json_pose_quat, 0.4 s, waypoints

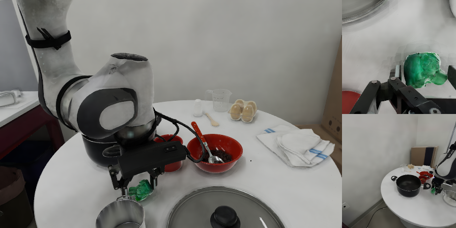R 454 -52 21, 0 8 -100, -83 56 4, 65. Camera 133 -361 429, 77 48 -42, 50 -86 -6
{"arm": {"position": [0.454, -0.052, 0.021], "rotation": [0.019, -0.470, 0.882, 0.034], "gripper": 0.065}}

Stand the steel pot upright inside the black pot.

{"arm": {"position": [0.453, -0.053, 0.036], "rotation": [0.018, -0.469, 0.882, 0.035], "gripper": 0.073}}
